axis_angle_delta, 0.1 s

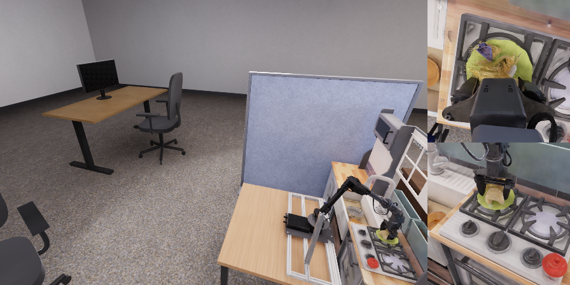R 342 59 51, 2 1 -100, 27 -96 -1, 53. Camera -249 -997 997, -31 84 -46, 94 34 0

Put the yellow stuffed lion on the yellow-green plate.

position: -0.2 0.1 2.2; rotation: -0.16 0.98 -0.13 0.4; gripper: 5.4
